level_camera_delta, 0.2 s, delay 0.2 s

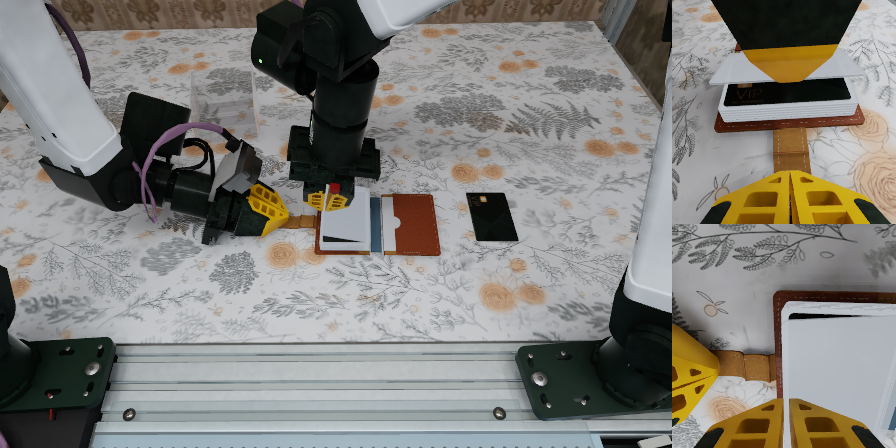R -23 412 373, -16 99 0, 99 16 -3, 3. L -85 444 378, 93 37 -4, -5 4 -100, 0. Camera 457, -2 77 63, 100 2 0

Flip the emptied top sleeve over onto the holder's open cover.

R497489501501497513499 L494509494495498505500
